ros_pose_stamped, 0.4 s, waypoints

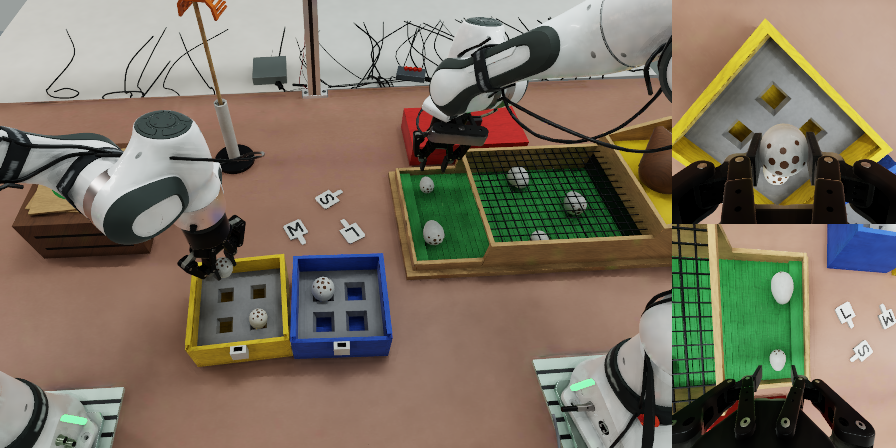R 537 -278 105, -9 12 -99, 5 99 11, 51. L 247 197 160, -1 -1 -100, 73 -68 0, 37. Camera -195 7 869, 60 -4 -80, -7 -100 0
right_pose: {position: {x: 0.5370, y: -0.2779, z: 0.1053}, orientation: {x: -0.023, y: -0.997, z: -0.058, w: 0.047}}
right_gripper: {position: 0.0511}
left_pose: {position: {x: 0.2470, y: 0.1967, z: 0.1604}, orientation: {x: 0.918, y: 0.397, z: -0.006, w: 0.004}}
left_gripper: {position: 0.0369}

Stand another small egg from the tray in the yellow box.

right_pose: {position: {x: 0.5356, y: -0.2789, z: 0.0999}, orientation: {x: -0.006, y: -0.997, z: -0.062, w: 0.051}}
right_gripper: {position: 0.0516}
left_pose: {position: {x: 0.2440, y: 0.2124, z: 0.1693}, orientation: {x: 0.913, y: 0.407, z: 0.001, w: 0.000}}
left_gripper: {position: 0.0365}
